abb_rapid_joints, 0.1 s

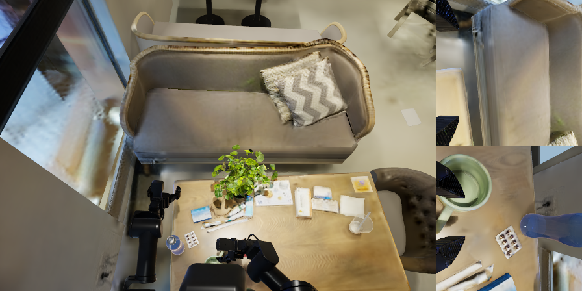R joints 8 -28 38 -122 32 43 58, 249 -17 134, 7 55 -83, 99 -11 1, 53. L joints -9 11 -3 -103 6 54 -5, 573 234 207, 78 -10 -62, -15 -99 -2, 105. Camera 53 -20 1504, 50 -1 -87, -5 -100 -2
T_ROB_R: MoveAbsJ [8.4,-28.1,37.6,-122.5,32.5,42.8,58.0], vmax, fine, tool0;
T_ROB_R: g_MoveTo 52.9;
T_ROB_L: MoveAbsJ [-8.8,10.5,-3.3,-103.1,6.2,54.3,-5.2], vmax, fine, tool0;
T_ROB_L: g_MoveTo 105.2;

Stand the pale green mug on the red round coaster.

T_ROB_R: MoveAbsJ [2.6,-24.2,45.1,-116.1,35.5,42.7,59.5], vmax, fine, tool0;
T_ROB_R: g_MoveTo 46.2;
